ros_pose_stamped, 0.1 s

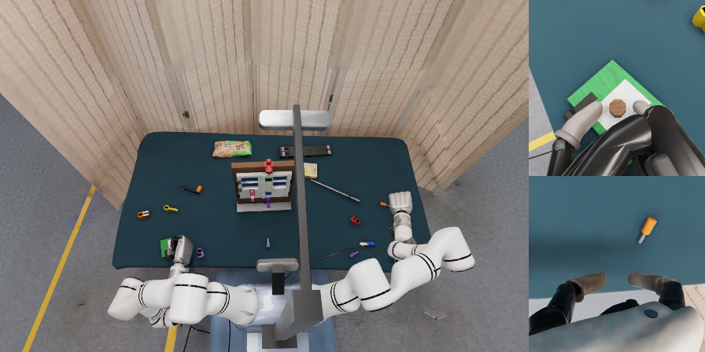R 383 -529 107, 13 -39 -91, 99 0 14, 25, tips 14 95 118, 4 121 150, -8 78 94, -25 82 77, -43 76 77. L 265 422 36, 34 55 -76, 86 -51 1, 31, tips 19 94 118, 44 121 142, 34 75 79, 51 74 70, 61 80 51. Camera -129 49 1255, 51 -2 -86, -2 -100 0
right_pose: {position: {x: 0.3827, y: -0.5293, z: 0.1074}, orientation: {x: 0.702, y: 0.680, z: -0.092, w: 0.190}}
right_gripper: {position: 0.0250}
right_thumb: {thumb_x: 0.0140, thumb_y: 0.0950, thumb_z: 0.1181}
right_index: {index_x: 0.0045, index_y: 0.1205, index_z: 0.1501}
right_middle: {middle_x: -0.0080, middle_y: 0.0776, middle_z: 0.0940}
right_ring: {ring_x: -0.0247, ring_y: 0.0816, ring_z: 0.0774}
right_little: {little_x: -0.0432, little_y: 0.0756, little_z: 0.0772}
left_pose: {position: {x: 0.2646, y: 0.4216, z: 0.0359}, orientation: {x: -0.816, y: -0.465, z: -0.301, w: 0.166}}
left_gripper: {position: 0.0306}
left_thumb: {thumb_x: 0.0193, thumb_y: 0.0943, thumb_z: 0.1182}
left_index: {index_x: 0.0444, index_y: 0.1207, index_z: 0.1422}
left_middle: {middle_x: 0.0342, middle_y: 0.0754, middle_z: 0.0786}
left_ring: {ring_x: 0.0509, ring_y: 0.0743, ring_z: 0.0698}
left_little: {little_x: 0.0609, little_y: 0.0804, little_z: 0.0511}

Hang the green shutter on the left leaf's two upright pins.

right_pose: {position: {x: 0.3826, y: -0.5294, z: 0.1074}, orientation: {x: 0.702, y: 0.681, z: -0.091, w: 0.191}}
right_gripper: {position: 0.0251}
right_thumb: {thumb_x: 0.0140, thumb_y: 0.0953, thumb_z: 0.1175}
right_index: {index_x: 0.0045, index_y: 0.1201, index_z: 0.1500}
right_little: {little_x: -0.0432, little_y: 0.0756, little_z: 0.0771}
left_pose: {position: {x: 0.2654, y: 0.4237, z: 0.0290}, orientation: {x: -0.816, y: -0.465, z: -0.300, w: 0.167}}
left_gripper: {position: 0.0294}
left_thumb: {thumb_x: 0.0190, thumb_y: 0.0946, thumb_z: 0.1174}
